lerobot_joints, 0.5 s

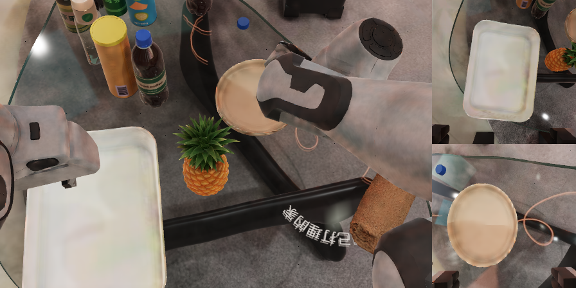R joints 2 25 -4 -118 31 156 63, 640 -268 160, 28 18 -94, -67 -67 -32, 76. L joints -5 -16 -2 -132 -6 118 41, 463 180 372, 3 -9 -100, 0 -100 9, 78. Camera 160 3 1001, 45 -10 -89, -21 -98 0
{"right_j1.pos": 2.4, "right_j2.pos": 24.7, "right_j3.pos": -4.0, "right_j4.pos": -117.7, "right_j5.pos": 30.9, "right_j6.pos": 155.8, "right_j7.pos": 62.5, "right_grip.pos": 97, "left_j1.pos": -4.7, "left_j2.pos": -16.4, "left_j3.pos": -1.9, "left_j4.pos": -132.3, "left_j5.pos": -6.1, "left_j6.pos": 118.3, "left_j7.pos": 41.2, "left_grip.pos": 100}

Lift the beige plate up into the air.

{"right_j1.pos": -1.2, "right_j2.pos": 27.8, "right_j3.pos": -1.5, "right_j4.pos": -114.0, "right_j5.pos": 36.6, "right_j6.pos": 153.7, "right_j7.pos": 61.1, "right_grip.pos": 100, "left_j1.pos": -4.7, "left_j2.pos": -16.4, "left_j3.pos": -1.9, "left_j4.pos": -132.3, "left_j5.pos": -6.1, "left_j6.pos": 118.3, "left_j7.pos": 41.2, "left_grip.pos": 100}
